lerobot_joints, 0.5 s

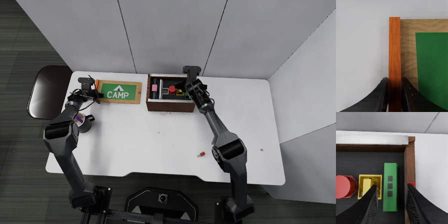R joints 29 131 -120 -17 56 31, 530 -90 178, 55 3 -84, 4 -100 -1, 30. L joints 16 129 -86 -19 17 32, 528 431 34, 56 7 -83, 3 -100 -6, 14. Camera 52 -18 996, 37 3 -93, 7 -100 0
{"right_j1.pos": 28.8, "right_j2.pos": 130.8, "right_j3.pos": -120.0, "right_j4.pos": -17.2, "right_j5.pos": 55.8, "right_j6.pos": 30.9, "right_grip.pos": 30, "left_j1.pos": 15.8, "left_j2.pos": 129.5, "left_j3.pos": -86.0, "left_j4.pos": -19.4, "left_j5.pos": 16.8, "left_j6.pos": 31.5, "left_grip.pos": 14}

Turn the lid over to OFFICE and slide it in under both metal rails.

{"right_j1.pos": 21.6, "right_j2.pos": 120.2, "right_j3.pos": -105.5, "right_j4.pos": 11.7, "right_j5.pos": 55.9, "right_j6.pos": 25.2, "right_grip.pos": 31, "left_j1.pos": 15.3, "left_j2.pos": 121.2, "left_j3.pos": -86.2, "left_j4.pos": -14.6, "left_j5.pos": 22.8, "left_j6.pos": 24.6, "left_grip.pos": 0}
